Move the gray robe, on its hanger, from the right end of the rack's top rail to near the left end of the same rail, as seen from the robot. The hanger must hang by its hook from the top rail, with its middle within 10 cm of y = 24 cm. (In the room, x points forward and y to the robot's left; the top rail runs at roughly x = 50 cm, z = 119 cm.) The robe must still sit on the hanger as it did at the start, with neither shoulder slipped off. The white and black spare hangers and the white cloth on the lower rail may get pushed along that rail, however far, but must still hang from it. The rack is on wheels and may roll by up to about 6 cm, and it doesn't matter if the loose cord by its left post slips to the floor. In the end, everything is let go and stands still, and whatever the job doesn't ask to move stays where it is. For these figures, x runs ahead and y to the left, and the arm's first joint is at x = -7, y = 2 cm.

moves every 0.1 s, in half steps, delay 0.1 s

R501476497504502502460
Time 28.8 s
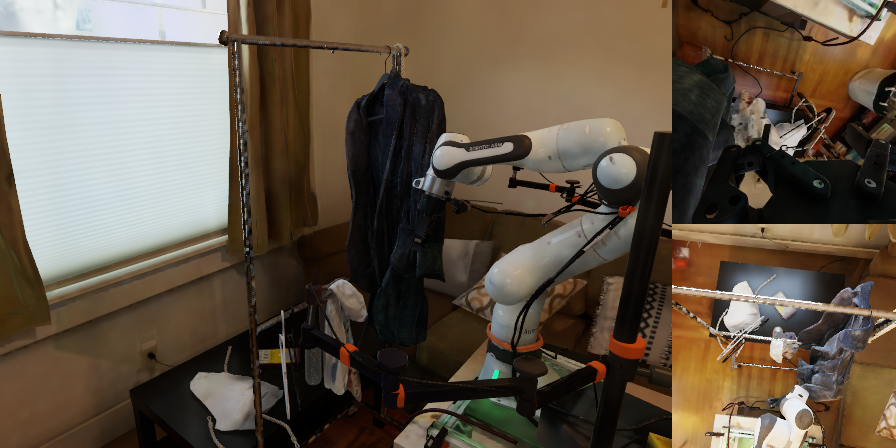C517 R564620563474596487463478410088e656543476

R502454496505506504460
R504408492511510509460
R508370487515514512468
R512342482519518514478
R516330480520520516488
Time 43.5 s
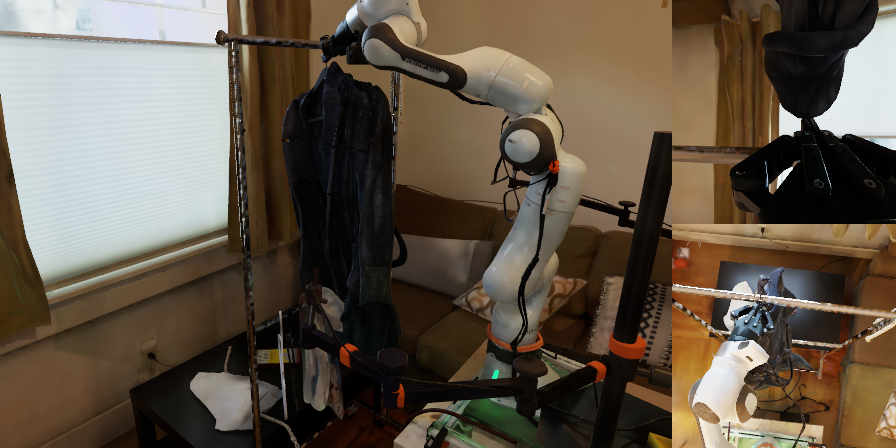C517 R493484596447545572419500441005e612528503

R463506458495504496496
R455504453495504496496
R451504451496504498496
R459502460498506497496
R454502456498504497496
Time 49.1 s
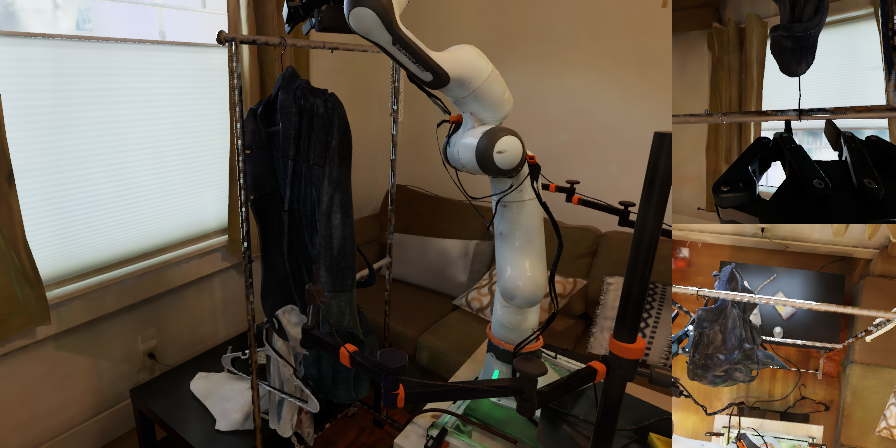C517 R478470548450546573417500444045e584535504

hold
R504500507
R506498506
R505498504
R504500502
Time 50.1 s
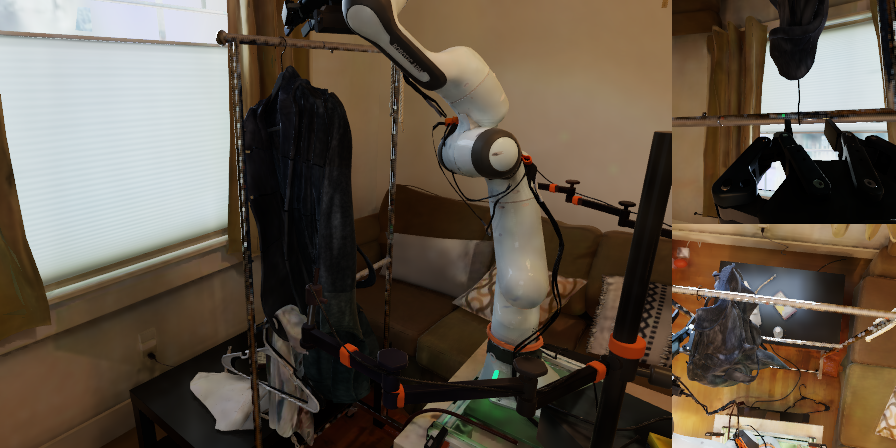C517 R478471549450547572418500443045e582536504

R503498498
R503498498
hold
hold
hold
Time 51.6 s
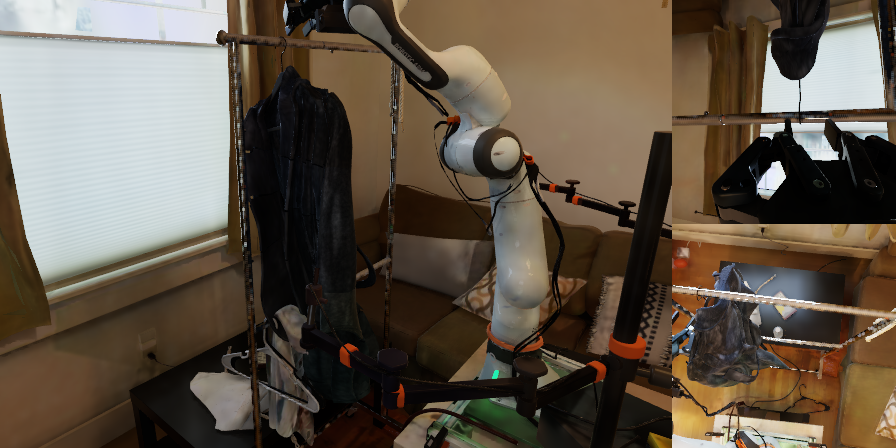C517 R478470548450547573418500443045e583536504

R496502501
R497502499
hold
hold
hold
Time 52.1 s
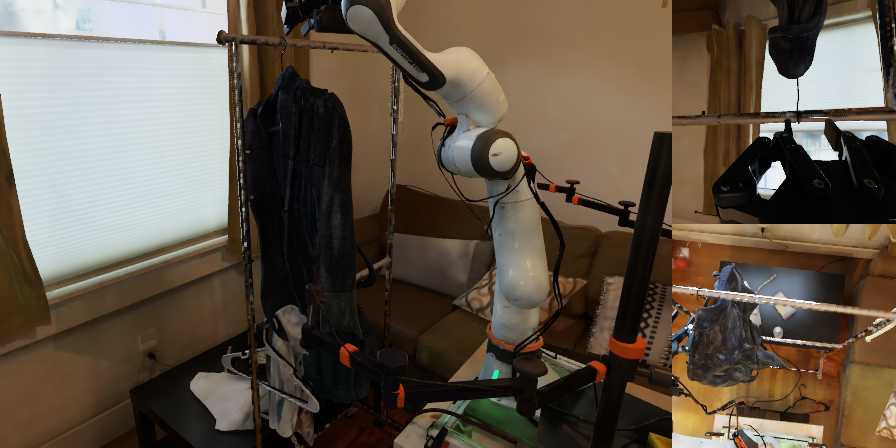C517 R477470548450546573418500443045e581536504

done
